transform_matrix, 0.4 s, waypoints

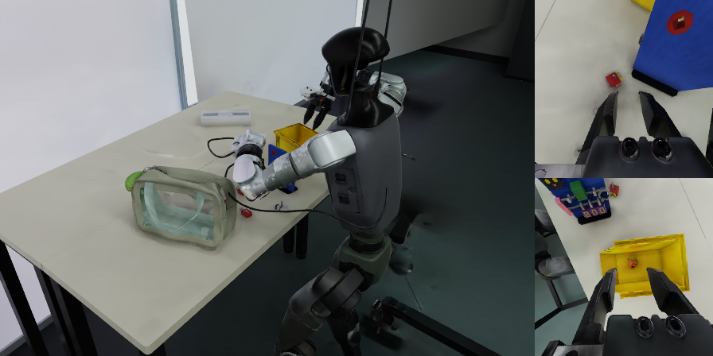R 284 -247 125, 19 47 -86, 92 -38 0, 41. L 302 3 54, 17 -57 -80, -95 -30 2, 28. Camera -434 949 760, 51 -69 -52, -80 -60 0
right matrix: 0.332 0.923 0.193 0.284 0.793 -0.384 0.474 -0.247 0.511 -0.004 -0.859 0.125; gripper: 0.041
left matrix: 0.253 -0.953 0.167 0.302 -0.761 -0.302 -0.574 0.003 0.598 0.018 -0.801 0.054; gripper: 0.028

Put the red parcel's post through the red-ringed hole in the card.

right matrix: 0.331 0.924 0.192 0.284 0.794 -0.382 0.473 -0.247 0.510 -0.004 -0.860 0.125; gripper: 0.042
left matrix: 0.294 -0.941 0.166 0.328 -0.810 -0.338 -0.479 -0.001 0.507 0.007 -0.862 0.059; gripper: 0.024
